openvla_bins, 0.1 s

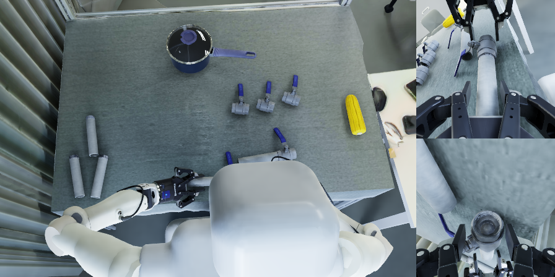R 109 145 1266, -54 -5 84, 2 100 8, 52. L -24 151 1266, 86 -14 49, 3 98 22, 47. Camera 1277, -1 -33 -94

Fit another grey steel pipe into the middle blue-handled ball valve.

132 128 121 128 128 128 168 127 129 119 125 125 123 136
